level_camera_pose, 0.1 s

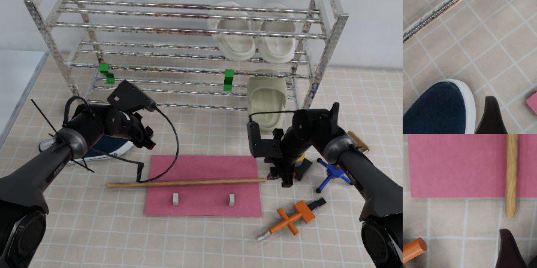R 176 689 383, -18 98 10, -4 -11 99, 40. L -155 647 472, 19 85 48, 76 19 -63, 46. Camera 764, 0 81 58, 100 0 0
R544672346482598510496489599040 L461662368519585548576519437046

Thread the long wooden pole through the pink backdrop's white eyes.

L471665352522594527544515412046
